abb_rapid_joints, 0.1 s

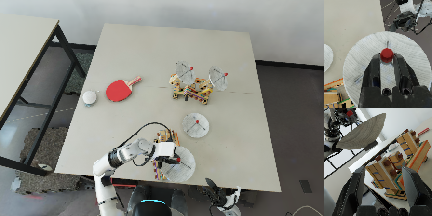R joints 28 -34 -27 -4 68 23 80, 172 -213 156, 63 73 27, 70 -39 -59, 49. L joints -90 42 -44 -1 -74 57 -43, 240 -75 277, -12 -86 -49, -99 11 6, 17. Camera 65 -12 1050, 47 2 -88, 6 -100 1
T_ROB_R: MoveAbsJ [28.4,-34.5,-27.0,-4.4,68.1,23.4,79.5], vmax, fine, tool0;
T_ROB_R: g_MoveTo 48.9;
T_ROB_L: MoveAbsJ [-90.2,41.9,-44.3,-1.4,-73.6,57.0,-43.4], vmax, fine, tool0;
T_ROB_L: g_MoveTo 17.0;

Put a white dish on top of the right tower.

T_ROB_R: MoveAbsJ [28.9,-34.1,-27.4,-4.6,68.4,22.6,79.6], vmax, fine, tool0;
T_ROB_R: g_MoveTo 49.7;
T_ROB_L: MoveAbsJ [-89.3,40.7,-43.6,-1.5,-74.0,56.8,-42.2], vmax, fine, tool0;
T_ROB_L: g_MoveTo 0.0;
